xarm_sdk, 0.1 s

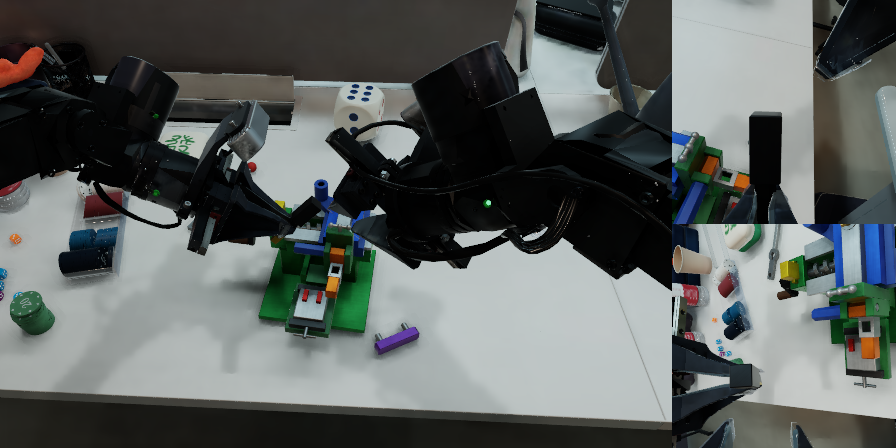R 306 -25 262, 45 59 -67, -13 -70 -71, 31. L 330 45 221, 0 -89 -45, -98 -9 19, 10. Camera -32 -36 616, 68 5 -73, 7 -100 0
right.set_servo_cartesian([306.3, -24.6, 262.4, -133.3, -13.8, -24.8])
right.set_gripper_position(301)
left.set_servo_cartesian([329.7, 45.4, 221.5, 157.3, -60.8, -64.6])
left.set_gripper_position(93)

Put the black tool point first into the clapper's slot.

right.set_servo_cartesian([313.7, -16.1, 273.0, -131.5, -17.4, -24.4])
right.set_gripper_position(306)
left.set_servo_cartesian([330.0, 43.5, 224.1, 157.5, -61.7, -65.3])
left.set_gripper_position(0)
